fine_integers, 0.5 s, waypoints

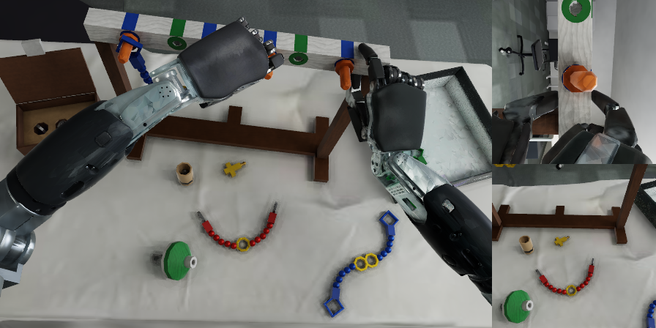R 508 -189 332, 97 25 0, 0 0 100, 32, tips 9 13 127, 9 75 144, -2 35 87, -18 32 83, -36 29 82. L 484 -60 341, 55 -61 -57, 6 -65 76, 11, tips -8 15 126, -4 59 142, 4 34 85, 21 31 80, 37 31 78. Camera 154 1 757, 40 -7 -91, -1 -100 7
50800,-18925,33170,10786,13892,13909,3172,934,1342,12681,878,7549,14354,-191,3546,8652,-1843,3177,8327,-3581,2945,8198,48426,-5950,34122,22189,3736,6399,1083,-773,1527,12613,-417,5947,14204,444,3351,8472,2064,3112,8046,3710,3114,7776

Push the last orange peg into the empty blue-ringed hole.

50819,-18946,33166,10794,13900,13914,1356,935,1339,12682,877,7539,14354,-191,3546,8652,-1843,3177,8327,-3580,2946,8191,48439,-5951,34124,22357,3672,6548,0,-769,1450,12620,-420,5986,14215,440,3355,8460,2064,3112,8045,3707,3116,7769
